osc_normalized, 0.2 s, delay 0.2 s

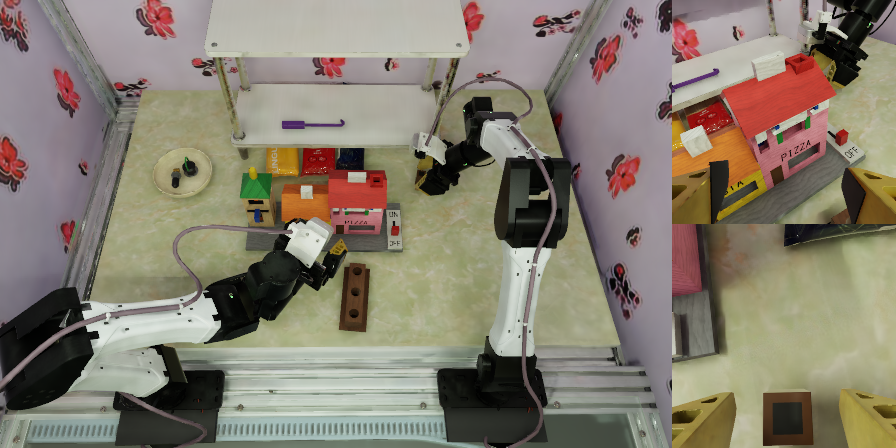R 465 -211 56, 12 61 -79, 98 -18 0, 52. L 239 13 191, 82 -50 -27, -54 -84 -10, 61. Camera -166 -4 952, 49 -1 -87, -1 -100 0

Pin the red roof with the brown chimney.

[0.000, 0.000, 0.000, 0.000, 0.000, 0.000, 1.00, 0.000, 0.000, 0.000, 0.000, 0.000, 0.000, -0.29]
